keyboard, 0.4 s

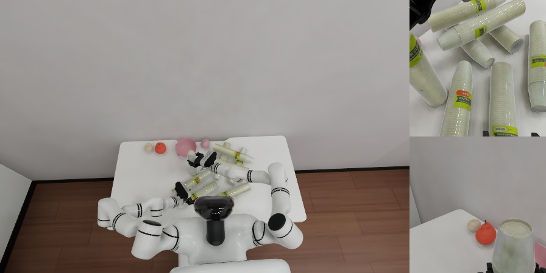R -92 1198 588, -71 47 53, 60 0 80, 50. L -99 1302 396, 43 80 41, 57 11 -81, 59. Camera 1406, -1 85 52, 100 2 0

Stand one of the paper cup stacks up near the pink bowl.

R> r1 x7 L> d6 f10 s2 k3 e3 j6
